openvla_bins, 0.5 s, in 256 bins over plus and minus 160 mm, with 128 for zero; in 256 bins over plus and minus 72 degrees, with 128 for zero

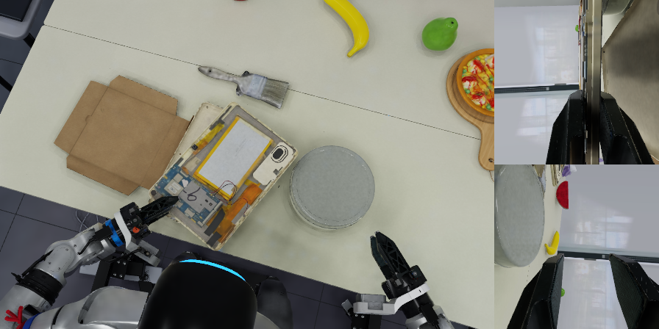R 219 127 749, -44 -83 34, -6 -35 -94, 36. L -135 67 824, 86 -47 19, -6 29 96, 9. Camera 924, 0 -27 -96

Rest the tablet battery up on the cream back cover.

136 132 123 125 128 130 112 120 129 139 121 123 110 0
